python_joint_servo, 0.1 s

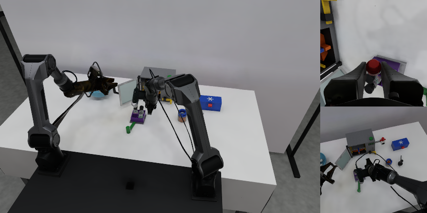R joints 33 124 -81 -13 29 -47, 399 -17 103, 42 15 -90, -90 -5 -43, 21. L joints 6 115 -48 61 -61 -14, 440 185 199, 69 -68 -23, 72 67 16, 29. Camera -498 -229 888, 75 13 -65, 18 -98 0
right.servo_j([0.580, 2.165, -1.410, -0.231, 0.512, -0.823])
right.gripper.move(0.021)
left.servo_j([0.104, 2.001, -0.836, 1.062, -1.060, -0.252])
left.gripper.move(0.029)

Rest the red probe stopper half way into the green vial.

right.servo_j([0.629, 2.146, -1.426, -0.398, 0.549, -0.853])
right.gripper.move(0.016)
left.servo_j([0.103, 2.002, -0.841, 1.061, -1.057, -0.253])
